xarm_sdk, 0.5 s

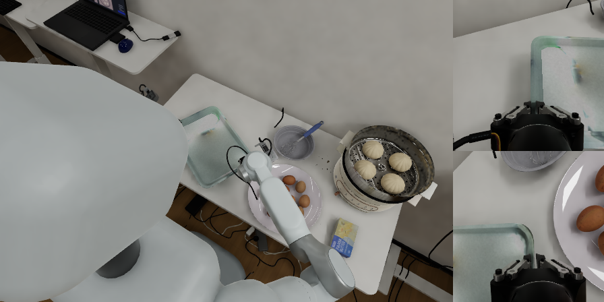R 495 11 59, 32 28 -90, -40 -82 -40, 10. L 545 388 61, 53 -29 -80, -43 -90 5, 9. Camera 31 -186 1071, 42 26 -87, 53 -85 0
right.set_servo_cartesian([494.9, 11.2, 59.1, -156.1, -8.8, -30.0])
right.set_gripper_position(96)
left.set_servo_cartesian([544.8, 387.6, 60.7, 176.8, -37.1, -23.8])
left.set_gripper_position(90)

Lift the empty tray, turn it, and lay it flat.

right.set_servo_cartesian([541.9, 25.5, 51.9, -155.8, -9.4, -10.1])
right.set_gripper_position(0)
left.set_servo_cartesian([449.2, 387.7, 51.7, 176.1, -37.3, -3.5])
left.set_gripper_position(0)
